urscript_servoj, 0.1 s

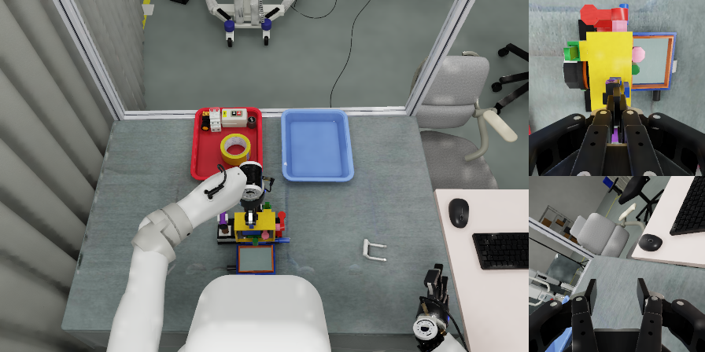R joints 26 -58 16 -101 -35 1 -44, 317 -519 163, 86 -43 -26, -45 -45 -77, 49. L joints -83 1 -90 -50 -11 -40 -80, 470 15 216, 0 0 -100, -100 -2 0, 7. Camera -14 -23 1292, 49 0 -87, 1 -100 0
servoj([0.4522, -1.0125, 0.2872, -1.7704, -0.6080, 0.0179, -0.7718]) # right
rq_move(112) # right
servoj([-1.4426, 0.0220, -1.5699, -0.8707, -0.1963, -0.7041, -1.3902]) # left
rq_move(233) # left

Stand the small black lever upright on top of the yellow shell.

servoj([-1.4304, 0.0178, -1.5759, -0.8644, -0.2099, -0.7032, -1.3782]) # left
rq_move(255) # left
